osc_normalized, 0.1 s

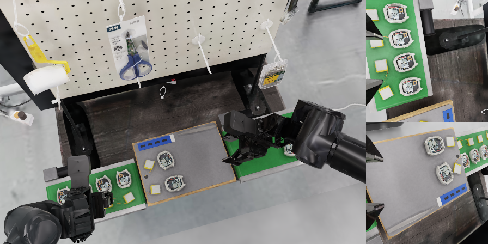R 500 -158 177, 18 53 -83, 95 -31 1, 57. L 459 219 171, 42 -6 -91, -14 -99 0, 56. Camera 161 56 1198, 40 -10 -91, -25 -97 0

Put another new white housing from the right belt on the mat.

[-0.024, -0.177, 0.007, -0.030, 0.010, 0.034, -0.08, 0.000, 0.000, 0.000, 0.000, 0.000, 0.000, -0.05]
